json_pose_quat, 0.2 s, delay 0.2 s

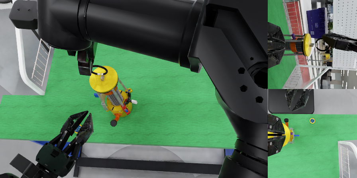R 448 43 311, -3 25 -97, 100 0 -3, 5. L 351 60 215, 90 -40 -14, -41 -91 0, 11. Camera 160 -200 874, 38 19 -91, 10 -98 -16
{"right": {"position": [0.448, 0.043, 0.311], "rotation": [0.100, -0.701, -0.701, -0.082], "gripper": 0.005}, "left": {"position": [0.351, 0.060, 0.215], "rotation": [0.138, 0.738, -0.157, 0.642], "gripper": 0.011}}

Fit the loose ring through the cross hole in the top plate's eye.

{"right": {"position": [0.448, 0.042, 0.305], "rotation": [0.100, -0.702, -0.701, -0.081], "gripper": 0.000}}
